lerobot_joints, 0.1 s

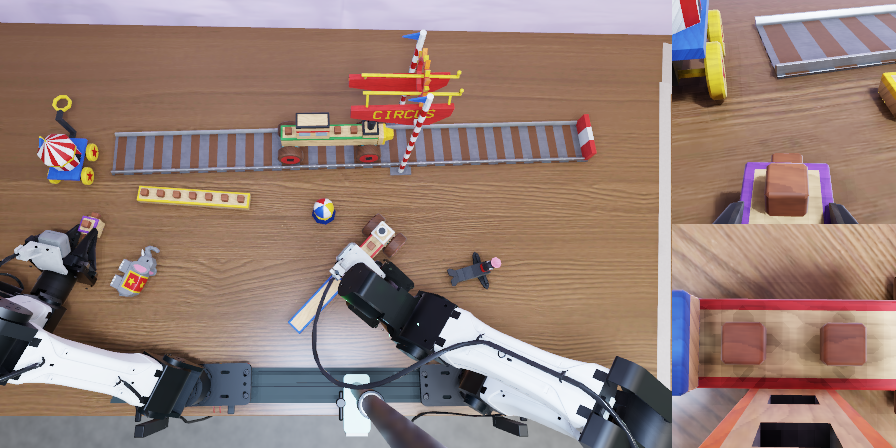R joints 57 70 30 -21 17 3, 186 -53 75, 49 22 -84, 70 -67 23, 31. L joints 65 123 40 27 71 54, 278 481 29, 94 -22 -26, -22 -97 1, 31. Camera 40 21 912, 28 -2 -96, 0 -100 2
{"right_j1.pos": 56.6, "right_j2.pos": 70.4, "right_j3.pos": 29.7, "right_j4.pos": -21.4, "right_j5.pos": 17.2, "right_j6.pos": 3.1, "right_grip.pos": 32, "left_j1.pos": 64.9, "left_j2.pos": 122.6, "left_j3.pos": 39.8, "left_j4.pos": 27.0, "left_j5.pos": 70.9, "left_j6.pos": 54.3, "left_grip.pos": 32}

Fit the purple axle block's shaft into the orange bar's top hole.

{"right_j1.pos": 56.4, "right_j2.pos": 67.9, "right_j3.pos": 33.0, "right_j4.pos": -27.3, "right_j5.pos": 17.0, "right_j6.pos": 2.7, "right_grip.pos": 0, "left_j1.pos": 64.7, "left_j2.pos": 117.7, "left_j3.pos": 39.6, "left_j4.pos": 22.3, "left_j5.pos": 70.7, "left_j6.pos": 54.2, "left_grip.pos": 0}
